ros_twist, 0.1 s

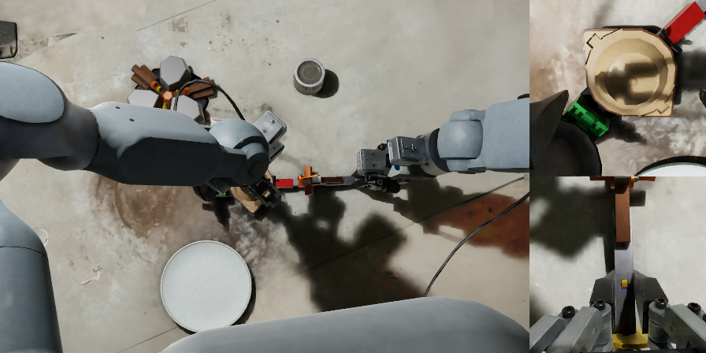R 331 -192 18, 4 48 -88, 100 -10 0, 15. L 347 15 59, 5 -6 -100, -77 -64 0, 101. Camera 117 19 1204, 20 -3 -98, -14 -99 0

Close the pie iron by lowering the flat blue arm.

right_twist: {linear: {x: 0.000, y: 0.000, z: 0.000}, angular: {x: 0.00, y: 0.00, z: 0.00}}
right_gripper: {position: 0.008}
left_twist: {linear: {x: -0.003, y: 0.042, z: 0.118}, angular: {x: -0.08, y: -0.05, z: -0.40}}
left_gripper: {position: 0.101}
